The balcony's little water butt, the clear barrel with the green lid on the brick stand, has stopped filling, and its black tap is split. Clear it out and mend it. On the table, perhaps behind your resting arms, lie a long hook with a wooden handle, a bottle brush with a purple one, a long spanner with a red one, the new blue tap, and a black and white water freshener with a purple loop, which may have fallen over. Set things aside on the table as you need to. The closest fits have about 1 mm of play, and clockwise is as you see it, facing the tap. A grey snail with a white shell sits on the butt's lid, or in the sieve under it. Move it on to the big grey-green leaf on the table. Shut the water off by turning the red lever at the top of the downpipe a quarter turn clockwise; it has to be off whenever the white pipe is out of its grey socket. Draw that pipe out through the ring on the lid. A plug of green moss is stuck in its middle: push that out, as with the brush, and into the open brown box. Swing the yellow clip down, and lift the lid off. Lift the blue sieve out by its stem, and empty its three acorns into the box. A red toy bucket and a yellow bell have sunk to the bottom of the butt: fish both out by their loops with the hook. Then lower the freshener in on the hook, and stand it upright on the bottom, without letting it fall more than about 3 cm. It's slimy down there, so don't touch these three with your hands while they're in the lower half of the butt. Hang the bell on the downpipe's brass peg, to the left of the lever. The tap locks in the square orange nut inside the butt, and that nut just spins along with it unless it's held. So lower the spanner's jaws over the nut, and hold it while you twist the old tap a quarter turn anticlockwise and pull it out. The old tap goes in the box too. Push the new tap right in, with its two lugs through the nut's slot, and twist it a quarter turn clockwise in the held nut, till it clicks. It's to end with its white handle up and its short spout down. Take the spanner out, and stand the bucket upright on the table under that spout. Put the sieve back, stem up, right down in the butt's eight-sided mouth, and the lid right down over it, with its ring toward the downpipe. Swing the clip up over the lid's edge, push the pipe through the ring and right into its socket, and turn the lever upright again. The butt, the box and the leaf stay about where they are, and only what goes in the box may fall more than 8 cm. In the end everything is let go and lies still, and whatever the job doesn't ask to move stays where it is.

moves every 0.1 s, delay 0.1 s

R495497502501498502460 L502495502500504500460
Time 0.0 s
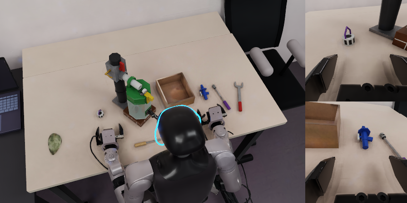C558 R560759403482526595596485522086e570743315 L448760379481521596598506518086e476748295

R490493504502495503460 L505490503501507499460
R476484508504488508460 L512474507502516498460
R466476511506483511460 L517461510503522497469
R455468513507478515460 L523449510503529497481
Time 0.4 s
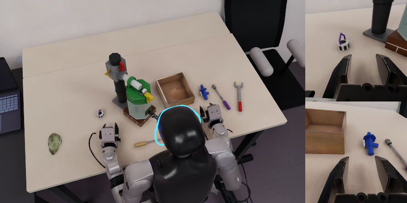C558 R555755405473522594595489530032e571743317 L451755381493521598600506506034e472747296

R450463513508475516476 L528444509502532496494
R447461511507473516500 L530440506501531497500
R447461509506473516500 L531440503499530497500
R447460507505473515500 L533441501498527498500
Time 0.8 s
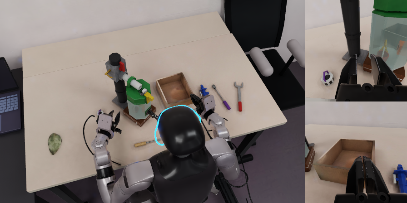C558 R537741410443504582582500557000e571744328 L460735385531518593595505468021e459742303

R447460506504473515500 L533443501498524499500
R448459503503473513500 L533451502497519500500
R449459502503473512500 L531459502496516501500
R449459500502473510500 L528474502493513500500
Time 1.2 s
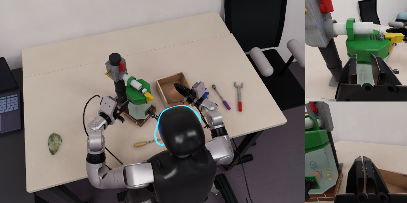C558 R518725413420487559559508581000e567743343 L473714387556519581581507442021e449732316

R448458499500474509500 L523483502492510500500
R448459497499475507500 L515492501492506499500
R447460495499475505500 L509495501493504499500
R444464492500477501500 L503498501496501499500
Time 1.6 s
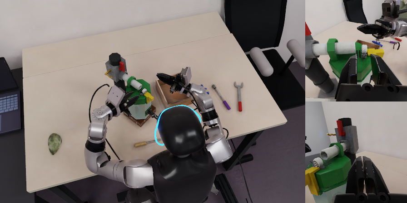C558 R499709412408476531530509595000e558736359 L482708387566525571573503431021e447725325

R443468490501480498500 L500497501
R447476488503484495500 L497497501
R451482488505488494500 L498496500
R461486489505491494500 L498495501
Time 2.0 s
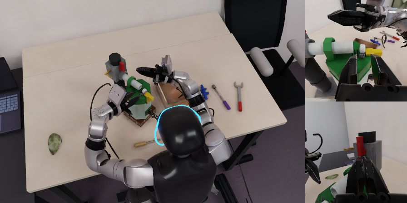C558 R479698408403477508507506600000e547725369 L483708387566527570572501431021e448724327

R468487490505493495500 L498495501
R479490492504496497500 L497495501
R485491494503497498500 L498495501
R492492496 L497495501
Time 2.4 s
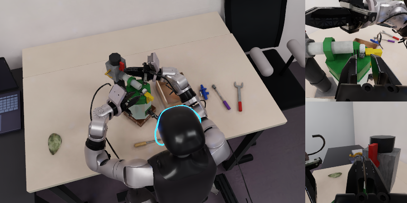C558 R469696405401483500499502600000e540719372 L483708387566527570572501431021e448724327

R495491497 L498495501
R497492497 L498495501
R498491497 L497495501
R498491497 L497495501
R498490497 L498495501
R498491497 L497495501
R498491498 L497495501
R498490497 L498495501
R498491497 L497495501
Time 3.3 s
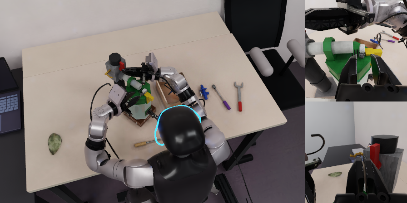C558 R468696405401485499499501600000e540718372 L483708387566527570572501431021e448724327

R498490497 L497495501
R498490497 L498495501
R498490497 L497495501
R498490497 L498495501
R498490497 L498495501
R499493498 L497495501
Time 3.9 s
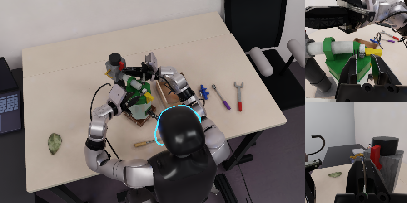C558 R467695405401484499499500600000e539718372 L483708387566527570572501431021e448724327

R500496499 L498495501
R500498499 L498495501
R500498499 L497495501
R500498500 L498495501
R500498499 L498495501
R500498499 L497495501
R500497499 L497495501
R500497499 L498495501
R500497499 L497495501
R495496499 L500496505501498498500
R491496498 L504496509502496497500
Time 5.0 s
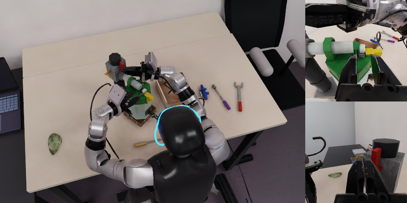C558 R467694404401484498498500600000e539717372 L483708387566527570572501431021e448724327

R485496499 L509500513501495498500
R482497501 L512504514501494499500
R492496507 L511505514501495500500
R504497514 L508502514501497500500
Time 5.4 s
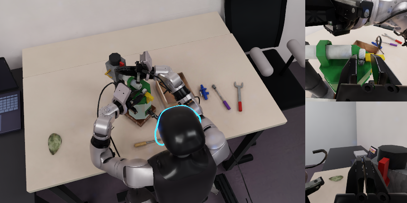C558 R462692404402483497497500600000e536714372 L487710391564525572575499434021e451727330

R512497517 L504500513
R514495519 L503498512
R516499522500503500500 L500498508
R516503522500503500500 L498496505
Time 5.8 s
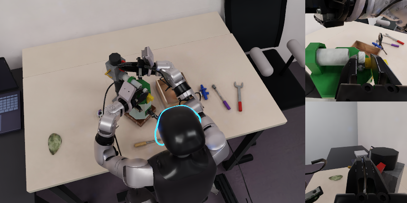C558 R465691407402483495495500600000e535710373 L491712394564526573575499434021e453728333

R513508519 L496495503501498500486
R511510516 L496494503501498500486
R509512513 L497495503501498500494
R507513510 L497495503
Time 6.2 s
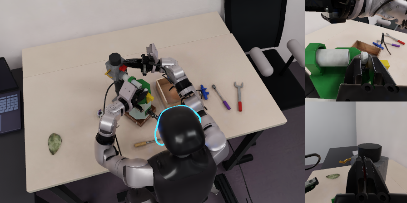C558 R468693413402483496496500600000e536707374 L491712395563526573576499435012e454728333

R506512508 L497495502
R506511507 L497494502
R509509504 L497489502
R513508502 L497483502e496488505
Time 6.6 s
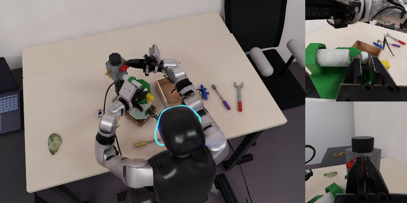C558 R471696416402482498498500600000e536706374 L491712395563526573576499435012e453727333

R517507500 L490478494e490485500
R519505499 L484477485
R516501498 L473482482500496497490
R511499498 L465485482501493496490
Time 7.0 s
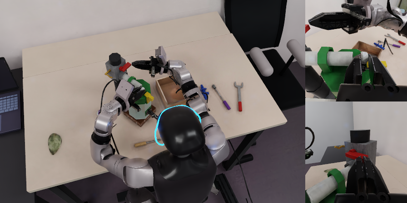C558 R477699416401484499498501600000e540711374 L487707392561527574577500437012e450724332

R506499498 L450498487501485495490
R503499499 L439505490501478495490
R502499500 L433510495502473495490e493511461
L430511498503469497490e497510466
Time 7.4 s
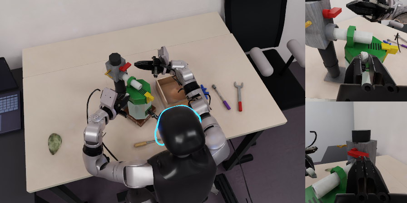C558 R479699416401484498498500600000e542712374 L470711387548527583587493452012e447726322

R504501498503500498500 L431515499502468498490
R506502496506499496500 L431516498502467498490
R510506488514495491500 L430520495501466499490
R514510482520492487500 L430523493500465499490
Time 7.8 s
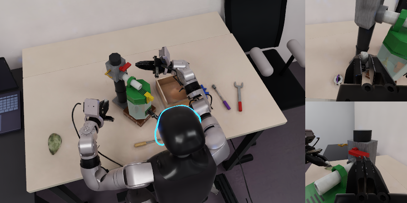C558 R480699415401486496496495600000e544713374 L448720386516528595599490487012e448731311

R519513475527489485500 L430525489500465500490
R521514470531486483500 L431526487500465501490
R520515469528484485500 L432527482500464502490
R518516470524484487500 L433527480500463503490
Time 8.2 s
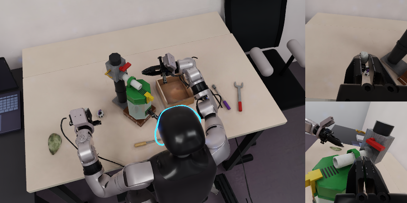C558 R487703406402507481479467592000e550714375 L426731382478530593596489527012e453737307

R511515475516486490500 L436527475500462504490
R507513480512489491500 L438528472500462505490
R503511487507493494500e508494500 L443529469499462506490
R502509493505495496500e509494501 L446528467498462506490
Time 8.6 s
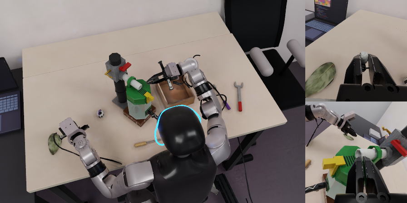C558 R491707398408524468460453579000e554714374 L405743374439530573575491566012e459742308

R501505496501497498500 L455522468497466507490
L462519469497469507490
R501499502 L475518477498479505490
R501498502 L484519485499487504490
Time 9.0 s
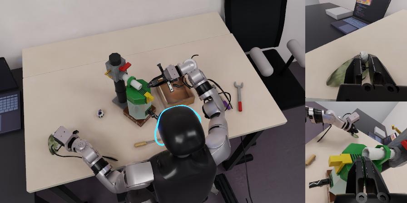C558 R491709396411528464455453576000e556712375 L392753364414528543545498589012e463745313

R501498502 L492516493499494503490
R502498502 L495512498500497502490
R502498502e507493500 L497507500
R502498503e507492501 L498504501
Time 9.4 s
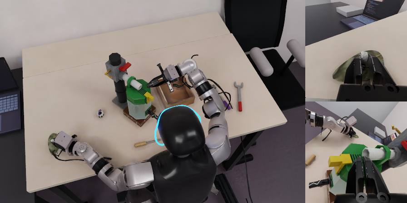C558 R491709396411528465455453576000e556712375 L389760360411528535537499593012e464745314

R501498502 L498500502
L499499502
R501498503 L499499502499500501516
R502497503 L499499502499500501516
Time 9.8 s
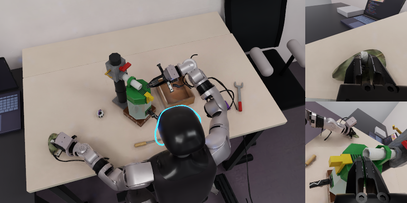C558 R491710395411528464455453576000e557710375 L389761360410526535536499593014e464745315

R502497503 L500498502499500501512
R502497503 L499496503
R501497503 L499495503
R501497503 L499495503
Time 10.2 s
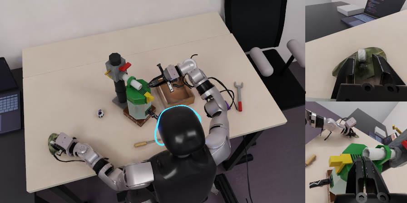C558 R491709396411528464455453576000e557710375 L389762360410527535536500593027e464745315

R501498503 L499495503
R501498502 L501492502
R501498502 L503490501
R501498502 L507486500
R501498502 L510484498
R501498502 L511482498
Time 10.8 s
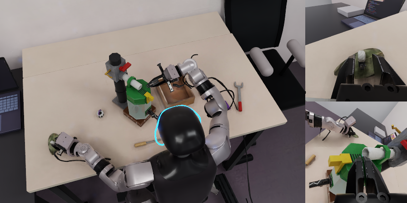C558 R491709396411528465455453576000e557710375 L390760359410527535536501593027e465746314

R501498502 L511482499
R501498501 L508486500
R501498501e505494500 L505490501
R501498501e505494500 L503494501
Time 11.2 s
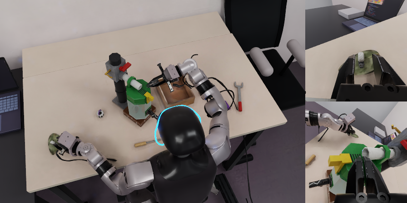C558 R491709396411528465456453576000e557710375 L394755358410526535536501593027e467747311

L501496501
L500497501
R500499502 L500498502
R500499502 L500497502
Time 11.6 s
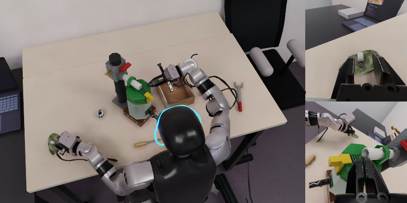C558 R491709396410528465456453576000e558709375 L394755358410526535536501593027e467747311

L500497502
L500497502
L500497501
L500497501
L500497501
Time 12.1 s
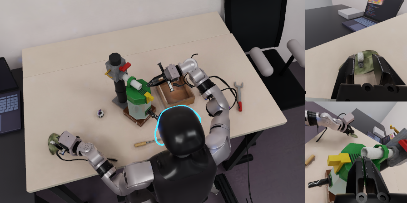C558 R491709396410527465456453576000e558709375 L394755358410526535536501593027e467747311

L500498501
L500498501
L499499501
hold
hold
L499498501
L499498501
L500498501
L500498501
L500498501
L500498501
L500498501
L499498501
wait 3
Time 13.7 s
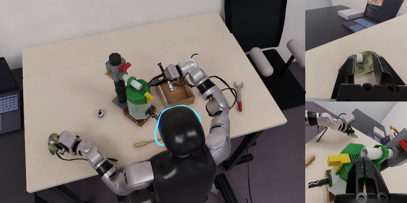C558 R491709396410527465456453576000e558709375 L394754359410526535537501593027e467747311

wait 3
R496504498
R490508496
R486512495
R484516494
R491515495
